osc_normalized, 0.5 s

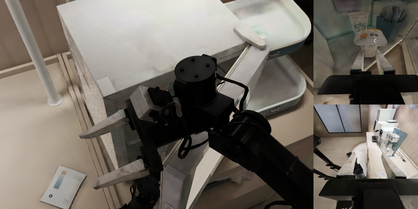R 229 -52 511, 6 99 -13, 100 -6 0, 73. L 396 -238 75, 79 -59 -18, -60 -80 -1, 35. Camera -7 -48 956, 52 -25 -82, -42 -91 1

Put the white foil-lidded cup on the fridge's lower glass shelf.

[0.000, 0.000, 0.000, 0.000, 0.000, 0.000, -0.52, 0.068, -0.054, -0.078, 0.004, -0.006, 0.028, 0.45]
